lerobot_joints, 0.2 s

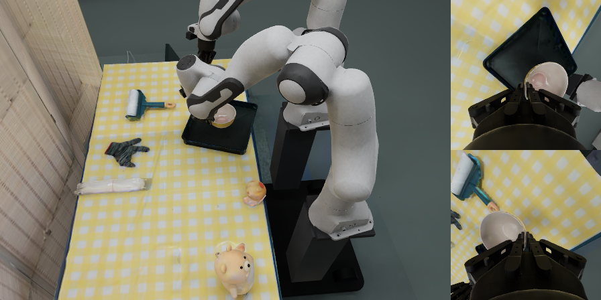R joints 26 -3 -54 -148 20 148 -46, 414 -439 142, 16 17 -97, -68 -69 -23, 5. L joints -24 20 -17 -120 -11 134 -18, 400 -149 128, -20 -13 -97, -83 -49 24, 6. Camera 417 801 1142, -5 -61 -79, -100 8 0
{"right_j1.pos": 26.2, "right_j2.pos": -3.1, "right_j3.pos": -54.4, "right_j4.pos": -148.0, "right_j5.pos": 20.1, "right_j6.pos": 148.1, "right_j7.pos": -45.7, "right_grip.pos": 6, "left_j1.pos": -23.9, "left_j2.pos": 19.7, "left_j3.pos": -17.3, "left_j4.pos": -120.1, "left_j5.pos": -11.0, "left_j6.pos": 134.3, "left_j7.pos": -18.3, "left_grip.pos": 7}

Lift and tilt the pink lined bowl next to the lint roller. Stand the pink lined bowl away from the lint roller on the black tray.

{"right_j1.pos": 25.9, "right_j2.pos": 0.0, "right_j3.pos": -54.8, "right_j4.pos": -145.7, "right_j5.pos": 23.6, "right_j6.pos": 148.6, "right_j7.pos": -41.9, "right_grip.pos": 0, "left_j1.pos": -26.5, "left_j2.pos": 23.3, "left_j3.pos": -16.4, "left_j4.pos": -115.5, "left_j5.pos": -8.4, "left_j6.pos": 133.6, "left_j7.pos": -22.4, "left_grip.pos": 0}
